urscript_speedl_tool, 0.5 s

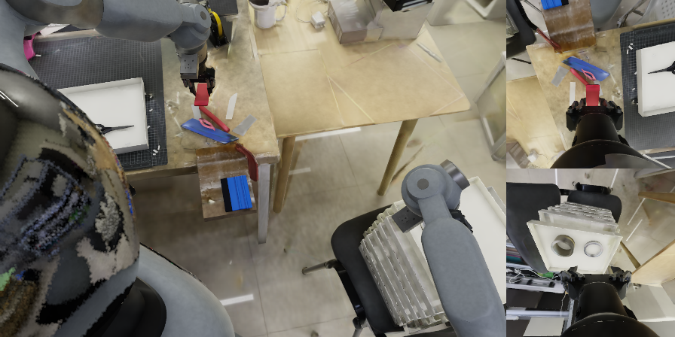R 464 851 394, 51 82 26, -44 0 90, 101. L -150 877 789, 0 98 18, -100 0 2, 39. Camera 950, 0 86 52, 100 0 0

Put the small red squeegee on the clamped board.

speedl(in_tool([0.000, 0.000, 0.000, 0.00, 0.00, 0.00]), a=5) # right
rq_move(0) # right
speedl(in_tool([0.132, -0.055, -0.026, -0.02, -0.10, -0.13]), a=5) # left
rq_move(255) # left
